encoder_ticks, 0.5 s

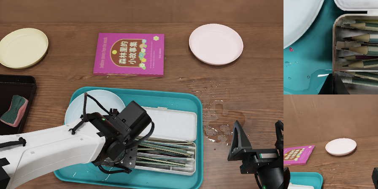R joints 2 0 0 -3 -4 9, 243 -230 204, 99 10 -5, 9 -98 -16, 93. L joints -42 94 46 -35 -9 -35, 227 81 39, 20 2 -98, -9 -99 -4, 2. Camera 1 -14 729, 52 5 -85, 4 -100 -4
2072,2048,2050,2009,2004,2155,93,1571,3113,2577,1649,1951,1646,2

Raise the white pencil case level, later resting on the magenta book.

2072,2048,2050,2009,2004,2155,93,1571,3053,2656,1538,1947,1648,0
